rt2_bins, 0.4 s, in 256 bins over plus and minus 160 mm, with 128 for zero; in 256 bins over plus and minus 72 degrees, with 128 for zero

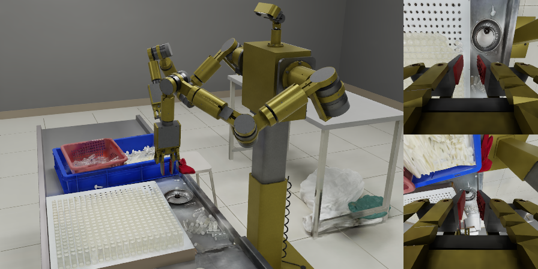R 450 -151 245, -4 52 -85, -99 11 11, 21. L 542 180 185, 0 -15 -99, -100 -1 0, 25. Camera 941 1679 894, -32 -88 -34, -94 34 0

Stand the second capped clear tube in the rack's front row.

1 128 128 128 128 128 128 189 128 128 128 128 128 128 172
